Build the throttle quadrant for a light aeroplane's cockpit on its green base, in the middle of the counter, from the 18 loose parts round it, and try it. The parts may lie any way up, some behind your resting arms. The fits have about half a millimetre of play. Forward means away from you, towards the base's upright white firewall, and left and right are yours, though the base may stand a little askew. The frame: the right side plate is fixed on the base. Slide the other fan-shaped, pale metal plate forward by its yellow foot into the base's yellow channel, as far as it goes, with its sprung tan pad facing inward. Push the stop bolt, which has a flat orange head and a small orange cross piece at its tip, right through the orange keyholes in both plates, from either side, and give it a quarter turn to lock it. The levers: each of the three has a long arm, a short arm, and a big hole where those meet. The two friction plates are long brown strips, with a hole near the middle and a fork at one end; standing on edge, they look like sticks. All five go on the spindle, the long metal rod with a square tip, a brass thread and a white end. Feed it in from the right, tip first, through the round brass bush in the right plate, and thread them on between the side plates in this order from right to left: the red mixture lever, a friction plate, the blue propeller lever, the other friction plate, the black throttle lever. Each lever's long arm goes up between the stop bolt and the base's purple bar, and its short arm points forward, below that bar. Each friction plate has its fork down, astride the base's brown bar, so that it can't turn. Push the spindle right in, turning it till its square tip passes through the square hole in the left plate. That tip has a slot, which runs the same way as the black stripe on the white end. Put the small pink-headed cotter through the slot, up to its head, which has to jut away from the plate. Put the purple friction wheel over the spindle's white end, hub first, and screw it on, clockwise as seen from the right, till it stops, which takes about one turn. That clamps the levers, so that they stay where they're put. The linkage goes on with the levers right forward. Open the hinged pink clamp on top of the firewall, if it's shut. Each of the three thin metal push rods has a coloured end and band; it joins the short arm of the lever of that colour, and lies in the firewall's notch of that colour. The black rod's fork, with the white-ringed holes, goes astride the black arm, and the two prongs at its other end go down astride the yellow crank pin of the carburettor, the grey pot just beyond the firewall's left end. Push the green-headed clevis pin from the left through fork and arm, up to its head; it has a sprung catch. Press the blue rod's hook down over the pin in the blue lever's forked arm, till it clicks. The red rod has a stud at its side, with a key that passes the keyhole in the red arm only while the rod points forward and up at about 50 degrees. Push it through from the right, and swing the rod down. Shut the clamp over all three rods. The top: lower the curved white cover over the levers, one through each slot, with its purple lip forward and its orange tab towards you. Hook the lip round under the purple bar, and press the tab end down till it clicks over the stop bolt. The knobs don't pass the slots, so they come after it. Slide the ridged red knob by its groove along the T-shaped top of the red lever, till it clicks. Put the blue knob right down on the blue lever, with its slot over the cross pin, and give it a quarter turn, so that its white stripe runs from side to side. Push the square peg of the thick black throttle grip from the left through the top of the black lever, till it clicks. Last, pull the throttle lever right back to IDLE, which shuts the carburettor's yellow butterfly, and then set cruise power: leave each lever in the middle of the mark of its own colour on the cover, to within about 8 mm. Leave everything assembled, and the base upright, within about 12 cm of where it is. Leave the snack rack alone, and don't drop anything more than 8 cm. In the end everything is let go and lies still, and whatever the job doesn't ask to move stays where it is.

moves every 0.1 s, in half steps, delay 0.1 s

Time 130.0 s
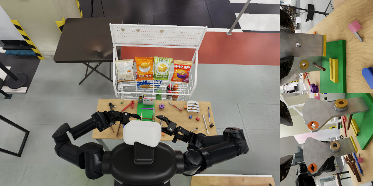C560 R521786368416514552446480418063e627720308 L502808367587550497505497600052e386745314

R517506503470510514500 L501506496
R518506501468510514500
R516502501468510516500
R515502503468510516500
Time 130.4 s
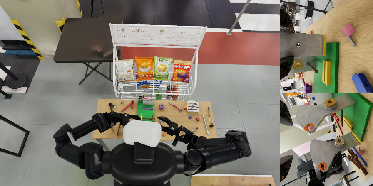C560 R525787368418517555444457430063e629718304 L502811367586551498502500600052e386746314

R517504503468510516500
R517502503468510516500
R517502503468510514500
R515500503470510516500
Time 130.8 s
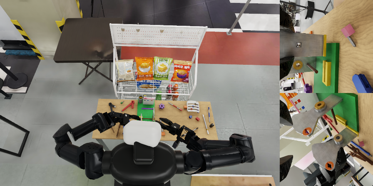C560 R529789369421522557445435448063e631716297 L502810367586551498503500600052e386746314

R515500505470510516500
R517502505470510514506
R516498507470510516506
R516500507470510516506
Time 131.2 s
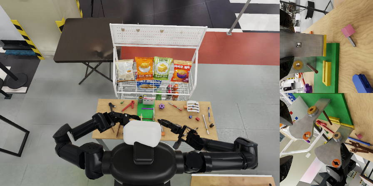C560 R533791369423527557450419471065e632715290 L502810367586551498503500600052e386746314

R518500509470510516500
R520502509470510516500
R522502510470510514500
R522504510468512514500
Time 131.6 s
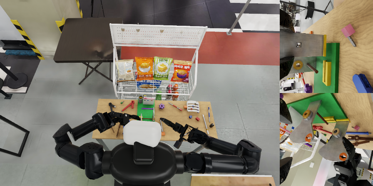C560 R536792370423532556459409495070e632715286 L502810367586551498503500600052e386746314

R522504510470512514500
R522506508470510514505
R524506510470510514505
R525506512470512512505
